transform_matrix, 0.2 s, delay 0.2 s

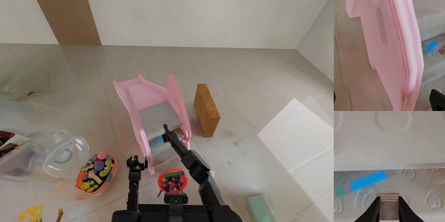R 668 34 417, 56 25 -79, 41 -91 0, 19. L 449 238 467, 93 2 -36, 1 -100 -3, 99. Camera -53 45 1550, 67 -1 -75, 0 -100 1
right matrix: 0.719 0.415 0.557 0.668 0.328 -0.910 0.254 0.034 0.612 0.000 -0.791 0.417; gripper: 0.019
left matrix: 0.359 0.011 0.933 0.449 -0.024 -1.000 0.021 0.238 0.933 -0.030 -0.359 0.467; gripper: 0.099

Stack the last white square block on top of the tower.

right matrix: 0.721 0.420 0.551 0.667 0.331 -0.908 0.259 0.036 0.609 -0.004 -0.793 0.415; gripper: 0.006
